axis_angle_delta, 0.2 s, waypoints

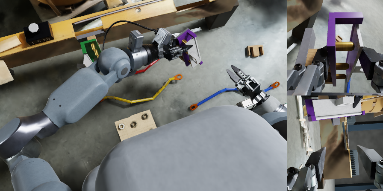R 231 -372 283, 93 37 0, 0 -1 100, 50. L 369 -244 326, 6 -91 -40, -85 -26 46, 38. Camera 101 23 1206, 16 -6 -98, -35 -94 0

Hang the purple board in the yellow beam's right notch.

right position: 0.0 0.0 -0.1; rotation: 0.14 0.99 -0.09 0.3; gripper: 5.0
left position: 1.5 -2.0 1.6; rotation: 0.17 -0.75 -0.64 9.3; gripper: 0.0
